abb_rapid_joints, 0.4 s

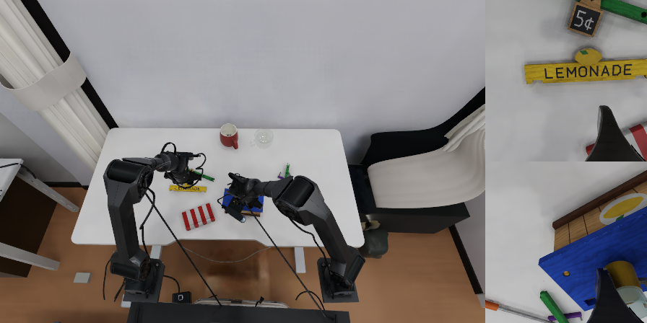R joints 50 129 -76 -22 42 -75, 286 -29 103, 20 -15 -97, 59 81 0, 32. L joints -12 120 -61 7 26 -17, 367 226 110, 16 -2 -99, -6 -100 1, 29. Camera -135 -16 1090, 52 1 -85, 1 -100 -1
T_ROB_R: MoveAbsJ [50.3,128.8,-76.0,-22.2,42.5,-75.5], vmax, fine, tool0;
T_ROB_R: g_MoveTo 32.2;
T_ROB_L: MoveAbsJ [-11.7,119.5,-61.3,7.4,26.1,-16.6], vmax, fine, tool0;
T_ROB_L: g_MoveTo 29.4;

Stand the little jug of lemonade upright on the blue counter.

T_ROB_R: MoveAbsJ [50.4,129.2,-76.3,-23.0,42.5,-74.6], vmax, fine, tool0;
T_ROB_R: g_MoveTo 0.0;
T_ROB_L: g_MoveTo 29.7;
